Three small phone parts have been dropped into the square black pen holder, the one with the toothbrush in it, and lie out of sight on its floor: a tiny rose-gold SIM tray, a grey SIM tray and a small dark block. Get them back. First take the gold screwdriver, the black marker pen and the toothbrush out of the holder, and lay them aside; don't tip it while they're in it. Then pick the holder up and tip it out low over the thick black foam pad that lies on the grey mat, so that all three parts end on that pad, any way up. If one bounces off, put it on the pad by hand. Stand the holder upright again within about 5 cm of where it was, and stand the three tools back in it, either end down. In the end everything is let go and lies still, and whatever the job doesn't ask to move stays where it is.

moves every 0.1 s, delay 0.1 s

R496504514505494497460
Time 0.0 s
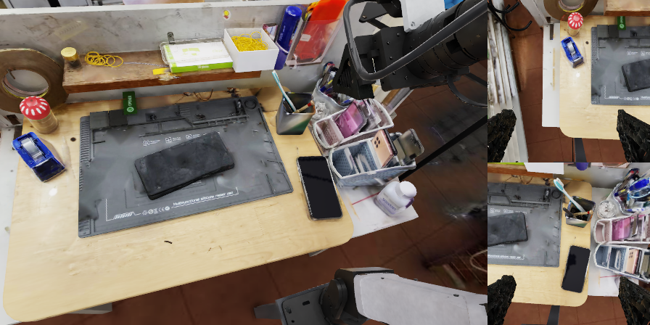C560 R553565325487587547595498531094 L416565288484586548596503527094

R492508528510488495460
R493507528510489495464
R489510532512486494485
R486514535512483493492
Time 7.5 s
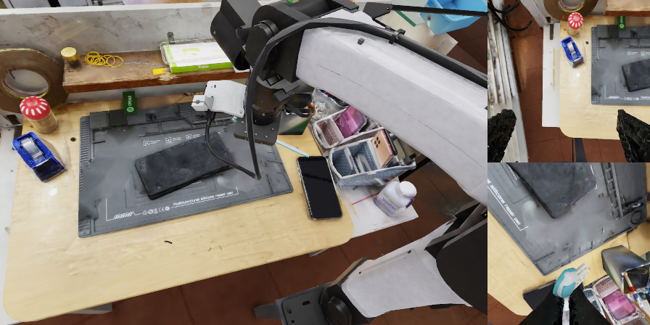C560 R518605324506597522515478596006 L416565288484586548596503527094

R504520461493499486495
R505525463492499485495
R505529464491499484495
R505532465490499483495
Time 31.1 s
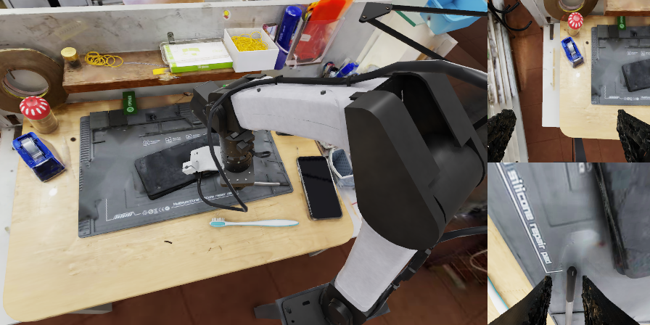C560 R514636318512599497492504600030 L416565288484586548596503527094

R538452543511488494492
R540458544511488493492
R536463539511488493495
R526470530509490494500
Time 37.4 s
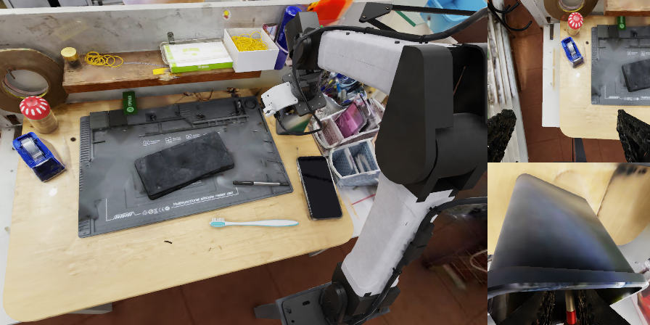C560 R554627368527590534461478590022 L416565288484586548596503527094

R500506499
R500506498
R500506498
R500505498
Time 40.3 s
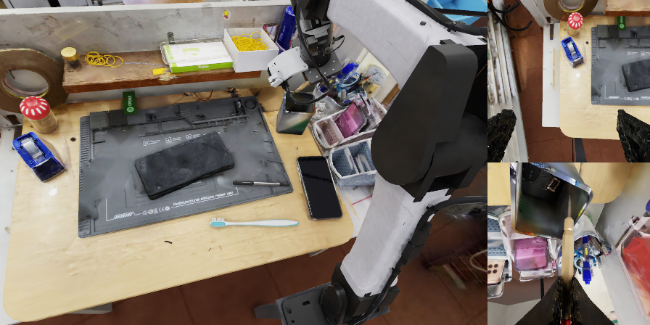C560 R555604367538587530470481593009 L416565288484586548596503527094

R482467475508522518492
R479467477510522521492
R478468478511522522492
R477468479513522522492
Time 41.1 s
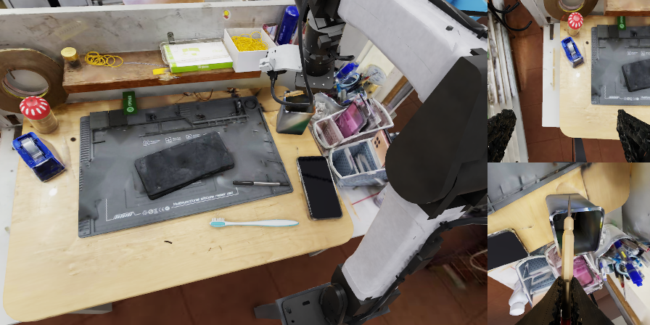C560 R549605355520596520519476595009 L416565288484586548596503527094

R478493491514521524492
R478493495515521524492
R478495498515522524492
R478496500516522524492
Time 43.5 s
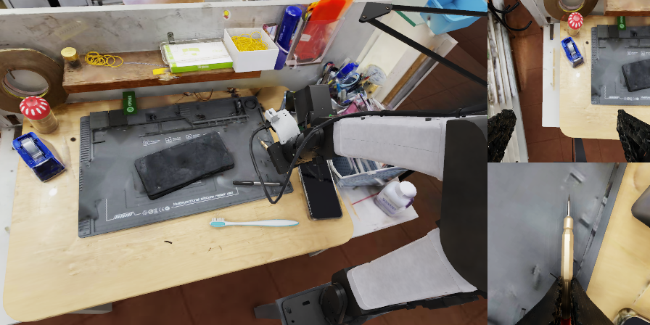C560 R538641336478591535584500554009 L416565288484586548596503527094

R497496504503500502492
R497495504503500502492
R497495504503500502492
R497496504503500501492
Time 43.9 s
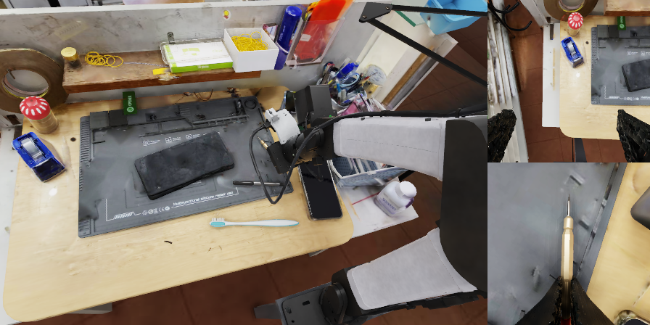C560 R538641337478591535584500554009 L416565288484586548596503527094

R497496503
R498496503
R498496502
R498496502
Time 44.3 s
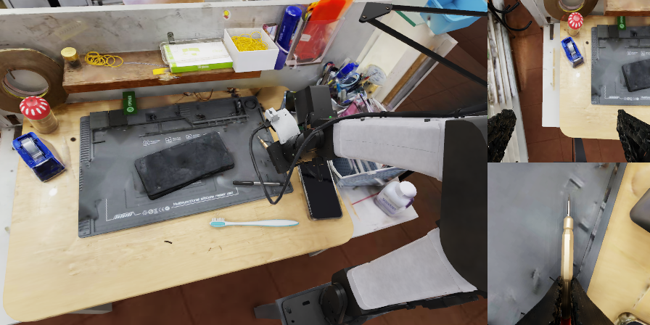C560 R538641337477590536584500554009 L416565288484586548596503527094

R498496501
R499496502
R500496502
R500496502
R500496502
R500497502
R500497502
R500497502
R500497502
R500497502
R500497502
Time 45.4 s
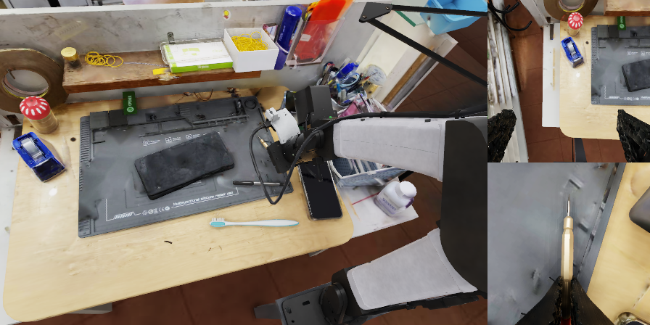C560 R538641337477590537585500553009 L416565288484586548596503527094

R500498501
hold
hold
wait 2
R500500501500500500523
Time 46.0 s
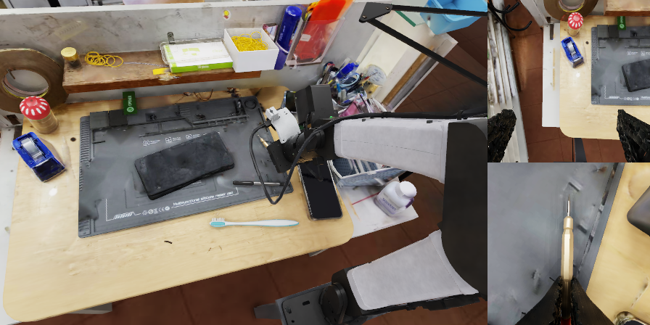C560 R538640337477590537585500553009 L416565288484586548596503527094

R500500501500500500522
R500500500500500500517
hold
hold
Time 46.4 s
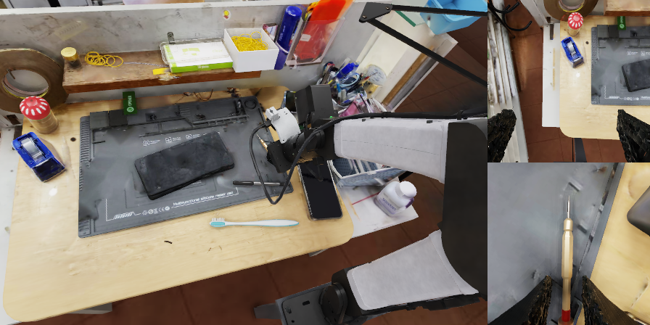C560 R538640337477590537585500553030 L416565288484586548596503527094

hold
R501486502501502500500
R503472504502505501500
R505465511508509502500
R507463518513514504500
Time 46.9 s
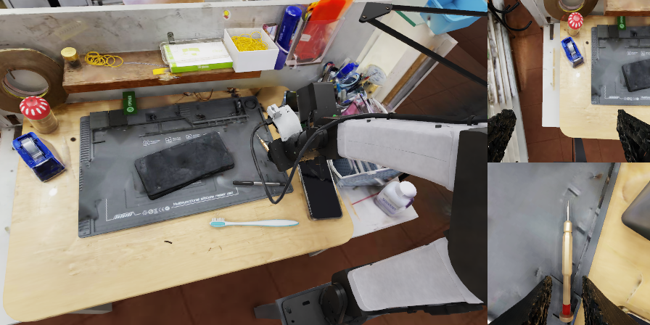C560 R538634338477588541586499551030 L416565288484586548596503527094

R511472519516517504500
R514479519518519505500
R516486516518520505540
R516486518519520505540
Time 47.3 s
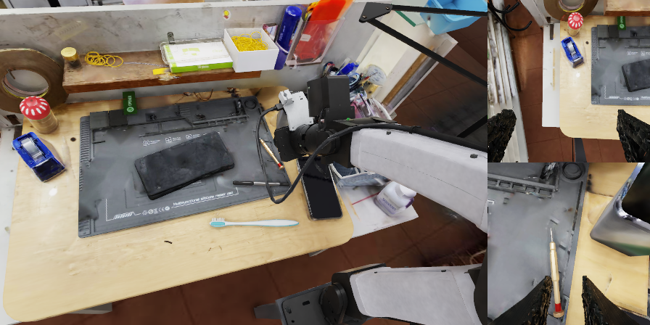C560 R541628341481580557593496537048 L416565288484586548596503527094

R516482521521521505540
R516479522523521506525
R516477522524521506516
R515475521525521506500
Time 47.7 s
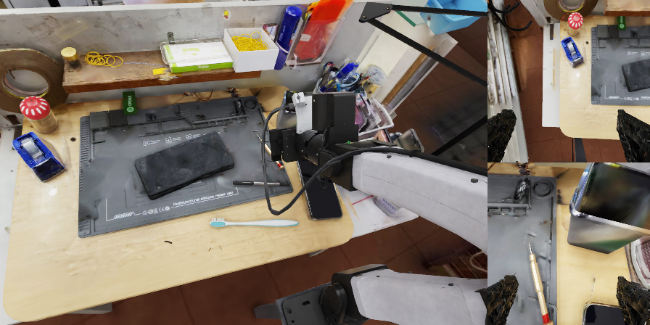C560 R546626344491569571598495518093 L416565288484586548596503527094

R513476520523519506500
R512477518521517505500
R510479515519515505500
R508486511515512503500
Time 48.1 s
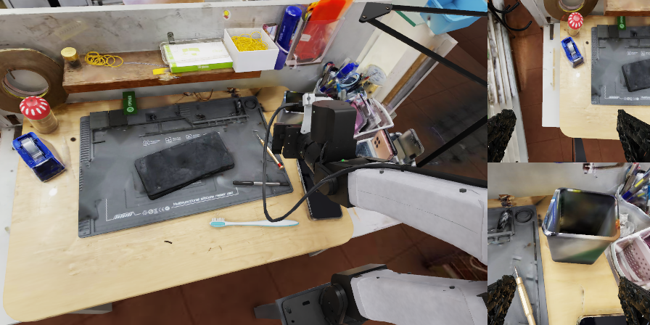C560 R549622347500556583600497502093 L416565288484586548596503527094

R506494507510509502500
R505500505507507501500
R504502504505505501500
R503503503503504500500
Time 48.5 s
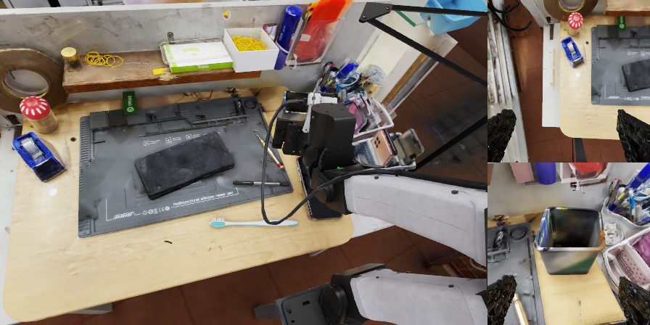C560 R550621347505550586600498496093 L416565288484586548596503527094

R502501503503503500500
R501501503502503500500
R501502503
R501503502
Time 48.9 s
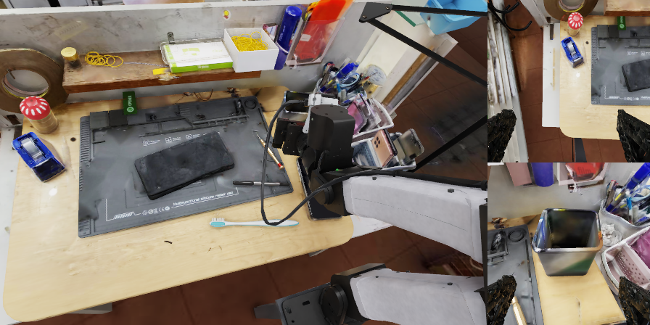C560 R550621348506549587600498494094 L416565288484586548596503527094

R501502502
hold
hold
hold
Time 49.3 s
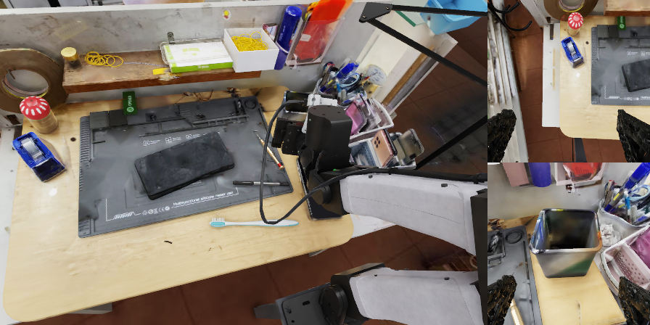C560 R551621348507548588600498493094 L416565288484586548596503527094

hold
hold
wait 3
R497504511502502501500
R495507523504505501500
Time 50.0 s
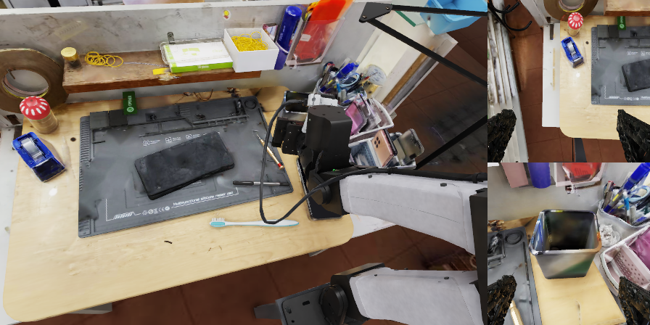C560 R551621349508548587600498492094 L416565288484586548596503527094

R496513531504505501500
R498504536506503502500
R499494537509502503500
R500489531509501503500
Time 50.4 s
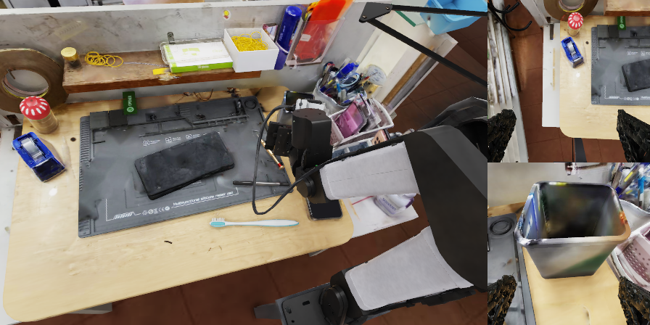C560 R549631354510551585599497490094 L416565288484586548596503527094

R502492527506501502500
R504494523505501501500
R504496521504501501500
R504497518
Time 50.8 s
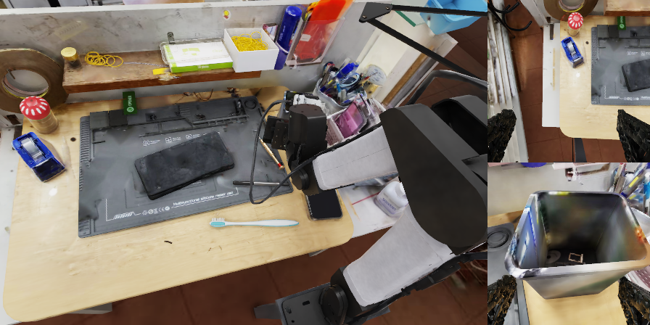C560 R549633358511549586599497489094 L416565288484586548596503527094

R504496517502500501500
R503495518
R503496518
R502498516
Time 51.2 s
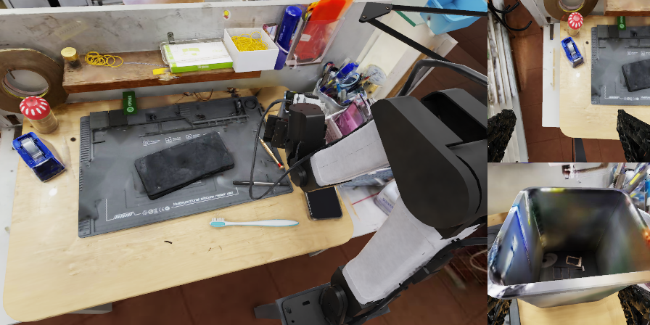C560 R550635361513549586599497487094 L416565288484586548596503527094

R502497514
R500493513
R500490513503499501500
R499490512503498501500
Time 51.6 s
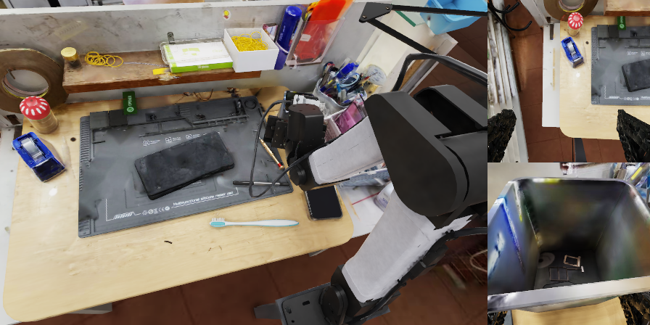C560 R551636361513550586599497487094 L416565288484586548596503527094

R500491512
R500492511
R500493509
R499497505
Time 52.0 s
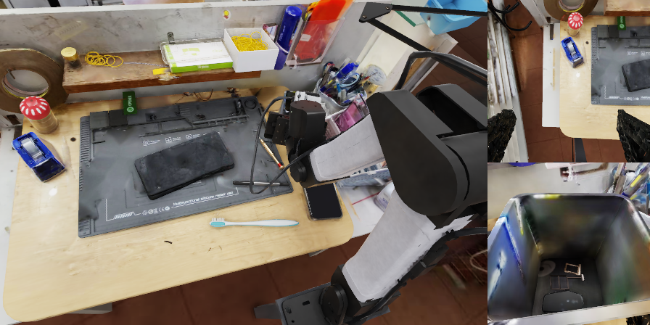C560 R551634364512548587599499487094 L416565288484586548596503527094

hold
hold
hold
hold
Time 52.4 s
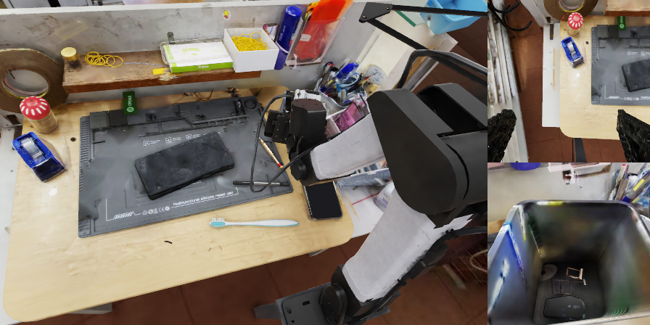C560 R551634364511548587599498489094 L416565288484586548596503527094

hold
hold
R501499500500501500460
R501500500500501500460
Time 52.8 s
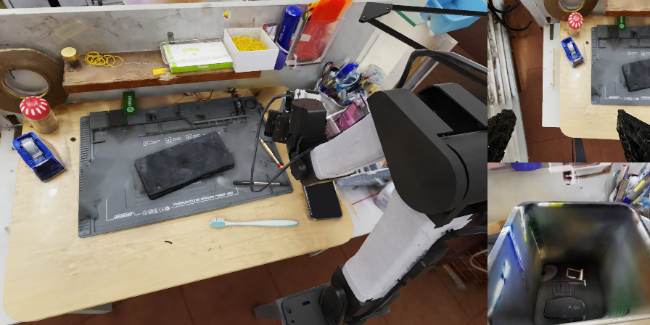C560 R551634364511548587599498488076 L416565288484586548596503527094

R500500500500501500475
R500500500500501500477
R500500500499501500477
R501500500499501500477
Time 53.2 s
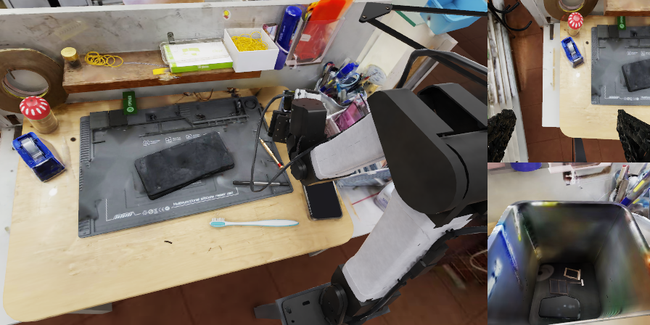C560 R551634364511548587599498489075 L416565288484586548596503527094

R503494491493503500490
R506488481487506500490
R498484470482510503490
R489480462481513506490
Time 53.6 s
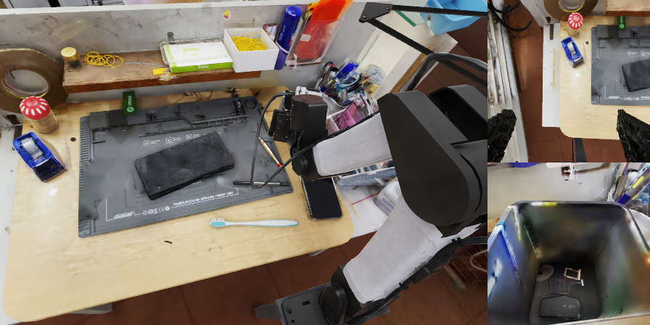C560 R552632361513556582599498485075 L416565288484586548596503527094

R487485469486512506490
R483490465485512507490
R484493462484514507490
R483490464485513507490
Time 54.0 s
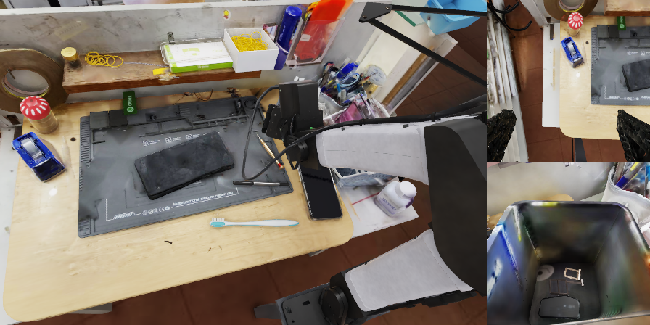C560 R544629354515568572597503477075 L416565288484586548596503527094

R478482465487513508490
R479480465487514508490
R482483465487513507490
R480484464486513507490
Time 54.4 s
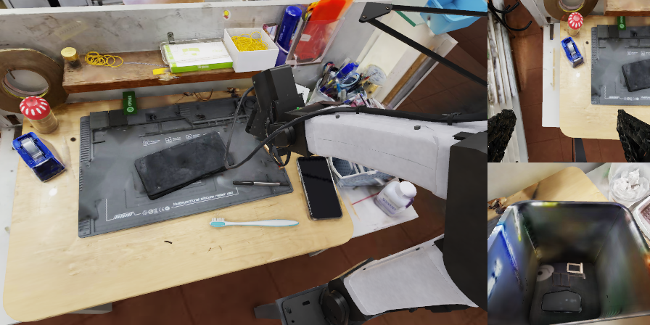C560 R533624347512578562595509469075 L416565288484586548596503527094

R479485463485513508490
R481486466486512507490
R477491466484511508490
R475497464480512508490
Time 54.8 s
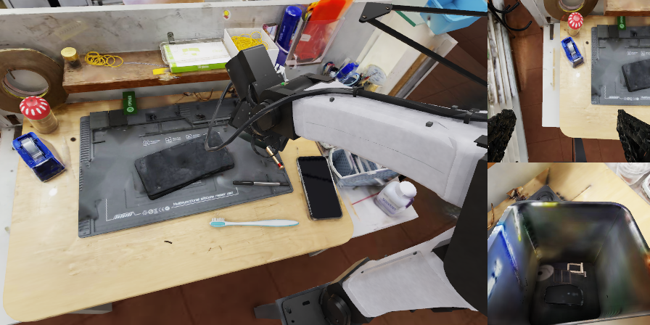C560 R524618342509584554590516460075 L416565288484586548596503527094

R479503466481510506490
R476504465480510507490
R474504464478510508490
R479504469481509506490
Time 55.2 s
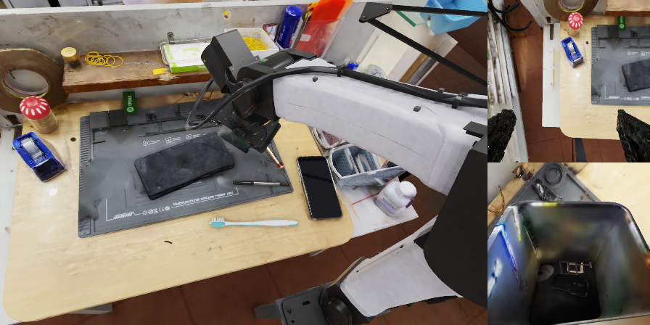C560 R514617337504591541584519450075 L416565288484586548596503527094

R474504469480509507490
R472505467477510507490
R479505470480508505490
R476506470478508506490
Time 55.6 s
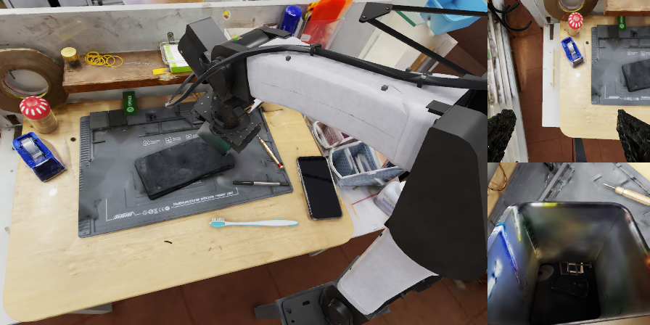C560 R502617335496595529578522441075 L416565288484586548596503527094

R474507468476509507490
R479506472480507505490
R475507469478508506490
R472506466476509507490
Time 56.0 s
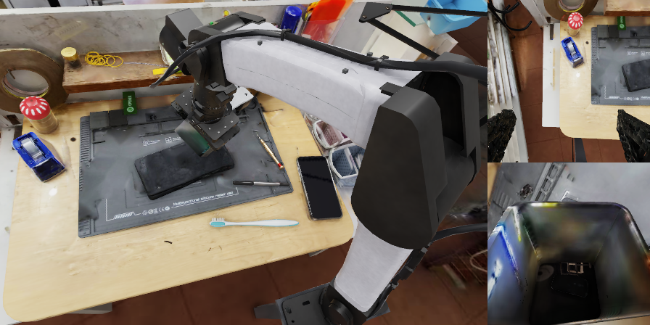C560 R493618333488598517572520433075 L416565288484586548596503527094

R478504470479507506490
R474505468478508507490
R472506464476509508490
R476504468479507506490
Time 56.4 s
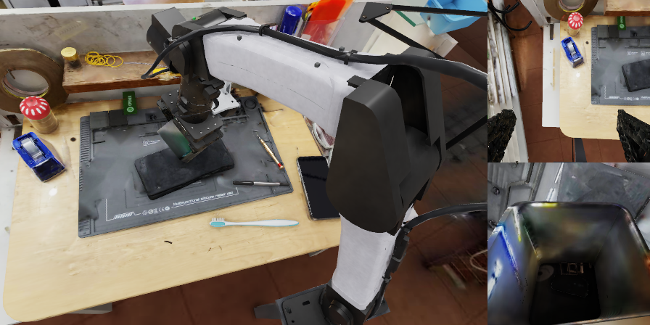C560 R484619331479598505564518425075 L416565288484586548596503527094

R473506465477507507490
R470506463476508508490
R474504466478507507490
R471505463477505509490
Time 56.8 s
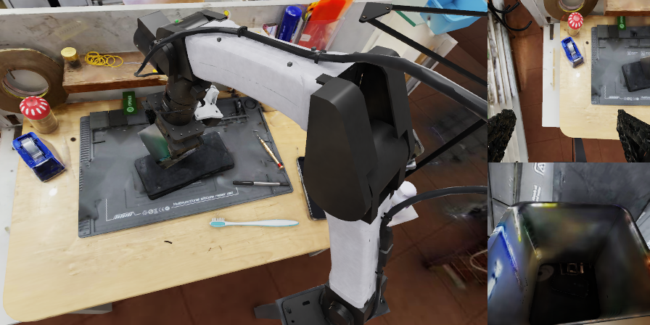C560 R474622327470595493557512419075 L416565288484586548596503527094

R466504463476503513490
R473502470476501517490
R482501476477499521490
R496499481478499521490
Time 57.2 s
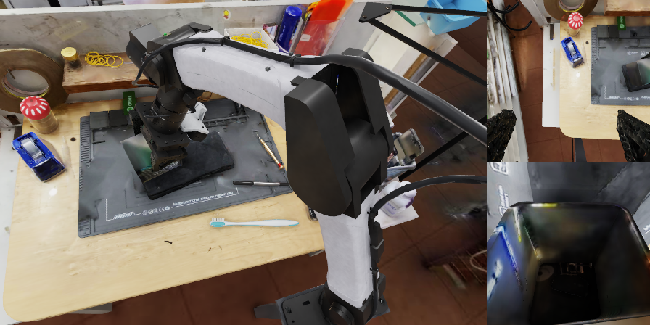C560 R466624321457588479555508417075 L416565288484586548596503527094

R508500484477499520490
R513495489479499518490
R510489489482498519490
R507487486483496519490
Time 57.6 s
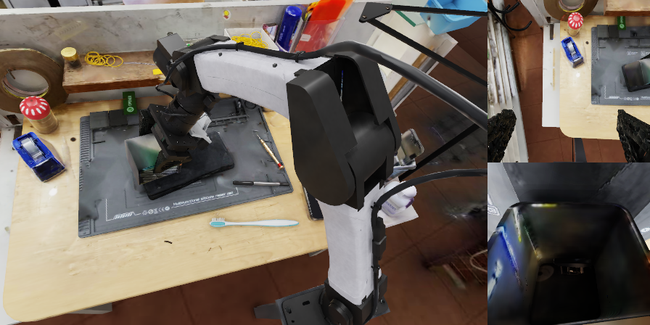C560 R469625323443576469551505414075 L416565288484586548596503527094

R507488483483496518490
R507487483482496518490
R509489484481497518490
R509490486480498518490
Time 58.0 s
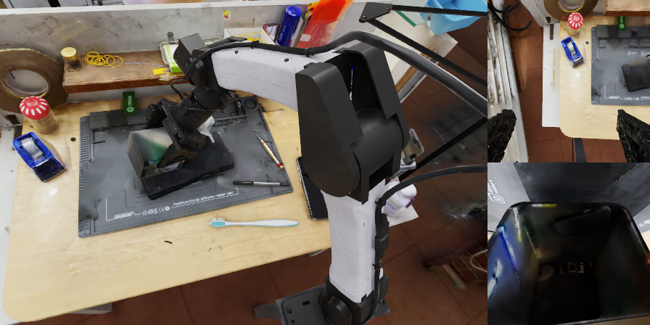C560 R470622324432564464552507415075 L416565288484586548596503527094

R508492488480499518490
R506487491478502519490
R505482493477505519490
R506479491478506516490
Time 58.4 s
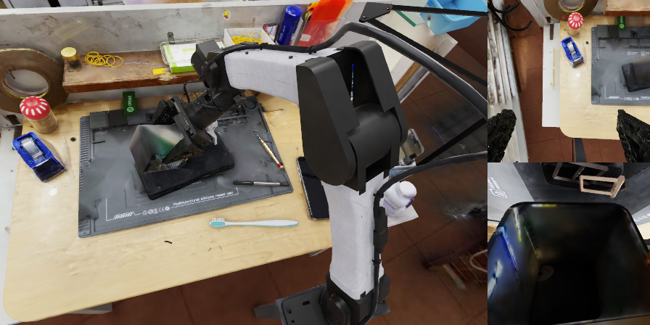C560 R472621326423550460550507413075 L416565288484586548596503527094

R508479489479507514490
R506480487482505510490
R504479487485503508490
R501473489490501508490
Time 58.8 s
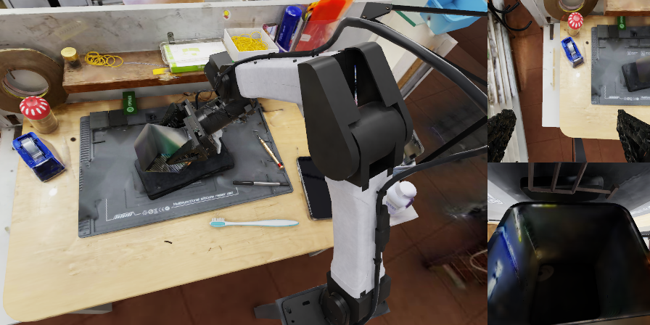C560 R474623326418541460544500410075 L416565288484586548596503527094

R501473488491500508490
R502475487491500507490
R503475487491500506490
R502478488492500505490
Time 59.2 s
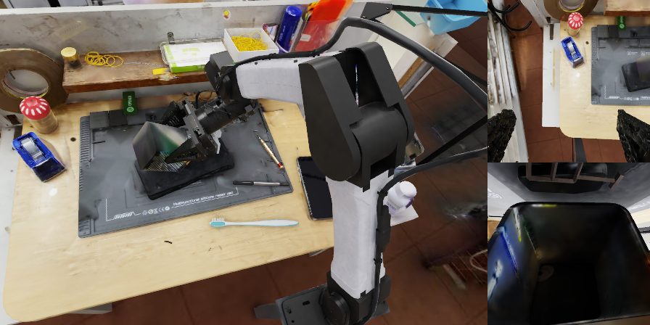C560 R474621325417538460543499410075 L416565288484586548596503527094

R502483491493500504490
R502491493494500502490
R502498495495500501490
R502501497496500500490
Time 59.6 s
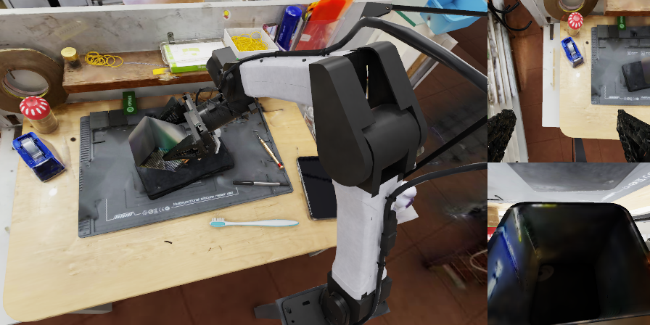C560 R474616324415532458543498410075 L416565288484586548596503527094

R501502498
R500502499
R500503500
R500503500
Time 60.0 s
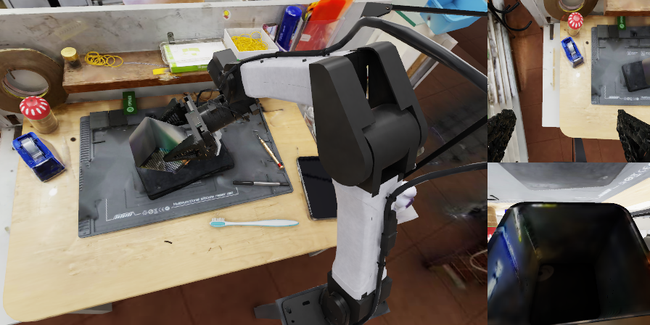C560 R474615323415531458543496410075 L416565288484586548596503527094

R500503500
R500502500
R500502500
R500502500
R500502500
R500502500
R505506500506498494490
R509510500512495488490
R512509504519494484490
R511504511525492483490
R511502513528492483490
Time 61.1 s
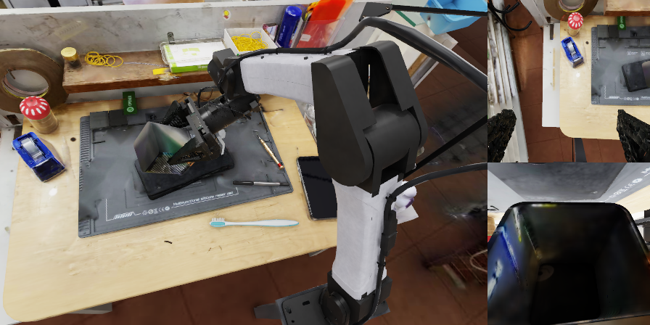C560 R477618323421544458546499411075 L416565288484586548596503527094

R511499513529491483490
R512497512530491483490
R511493514531491484490
R509490514532490484490
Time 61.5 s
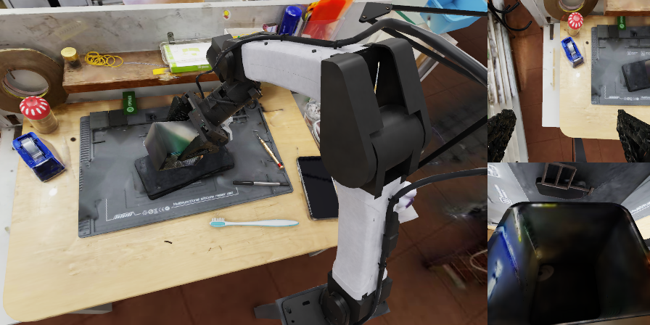C560 R481619327431563465552510415075 L416565288484586548596503527094

R508489514532489484490
R508490516532489483490
R510490517533490483490
R512490519533490483490
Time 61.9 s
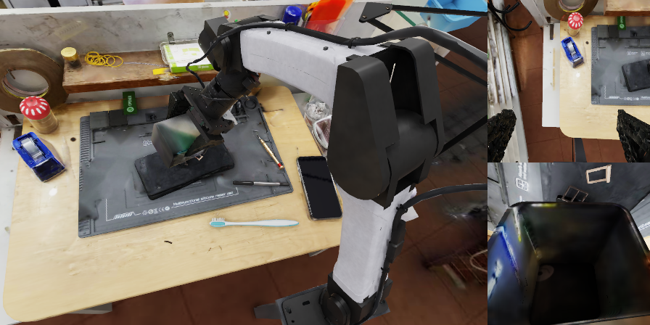C560 R483618329444579475561520424075 L416565288484586548596503527094

R513488521534490483490
R514489523534490483490
R516490524535491483490
R518491526535491483490
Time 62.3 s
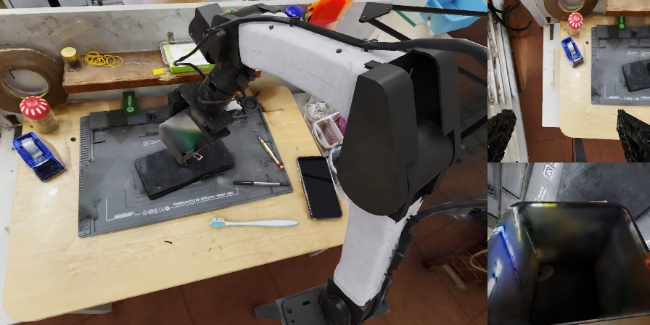C560 R487616331457590490571527435075 L416565288484586548596503527094

R520492528535491483490
R520492533537491484490
R521491535538490484490
R523490537539490484490
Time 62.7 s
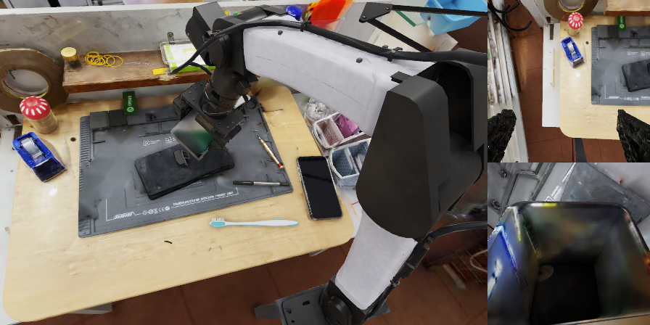C560 R494617332471595506580528447075 L416565288484586548596503527094

R523487540540490484490
R525485543540491485490
R527484545541491485490
R530483548542491485490
